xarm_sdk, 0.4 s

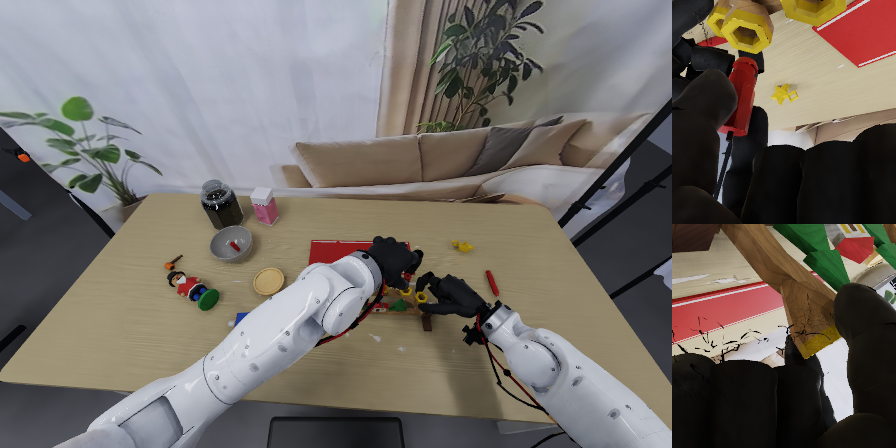R 389 -219 106, 3 94 -34, -100 2 -3, 25, tips 11 -130 202, 19 -156 192, -4 -128 129, 4 -129 100, 23 -132 101. L 387 -172 203, -21 -60 -77, 93 -35 3, 12, tips -6 150 190, 1 160 180, -21 138 96, -6 135 87, 10 128 81. Camera 90 -17 708, 67 1 -74, 1 -100 -1
right.set_servo_cartesian([388.7, -219.4, 106.3, -175.2, 70.0, -86.8])
right.set_gripper_position(220)
right.move_thumb(10.7, -129.7, 202.4)
right.move_index(19.0, -155.6, 191.9)
right.move_middle(-4.1, -128.1, 128.6)
right.move_ring(4.4, -128.7, 100.2)
right.move_little(23.4, -131.6, 101.1)
left.set_servo_cartesian([387.2, -172.4, 203.1, 178.0, 39.6, 68.0])
left.set_gripper_position(111)
left.move_thumb(-6.1, 150.4, 189.8)
left.move_index(0.7, 160.4, 180.3)
left.move_middle(-20.6, 138.4, 96.0)
left.move_ring(-5.9, 134.9, 86.8)
left.move_little(10.5, 127.8, 80.7)

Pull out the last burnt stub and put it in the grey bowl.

right.set_servo_cartesian([389.6, -218.5, 106.2, -175.1, 70.0, -86.8])
right.set_gripper_position(336)
right.move_thumb(7.1, -126.3, 204.6)
right.move_index(16.8, -161.7, 195.7)
left.set_servo_cartesian([406.4, -129.1, 223.2, 177.9, 39.7, 73.0])
left.set_gripper_position(0)
left.move_thumb(-6.5, 150.3, 189.9)
left.move_index(0.7, 160.5, 180.4)
left.move_little(10.4, 127.8, 80.7)
